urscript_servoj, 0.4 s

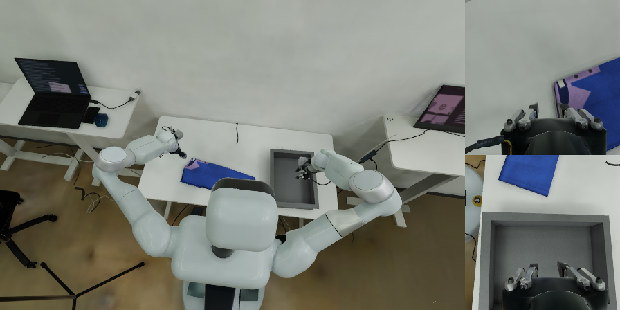R joints 75 45 -145 98 51 0 -33, 470 -345 202, 17 20 -96, 99 0 17, 34. L joints -33 -42 102 -76 -95 38 7, 567 315 82, 22 -13 -97, -52 -85 -1, 35. Camera -128 -29 1466, 47 3 -88, 11 -99 2
servoj([1.3105, 0.7846, -2.5285, 1.7050, 0.8907, 0.0074, -0.5770]) # right
rq_move(159) # right
servoj([-0.5745, -0.7408, 1.7751, -1.3341, -1.6595, 0.6659, 0.1155]) # left
rq_move(158) # left

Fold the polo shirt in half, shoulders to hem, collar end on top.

servoj([1.3103, 0.7823, -2.5259, 1.7050, 0.8880, 0.0050, -0.5789]) # right
rq_move(158) # right
servoj([-0.5508, -0.7618, 1.8171, -1.3586, -1.7853, 0.5997, 0.0110]) # left
rq_move(156) # left
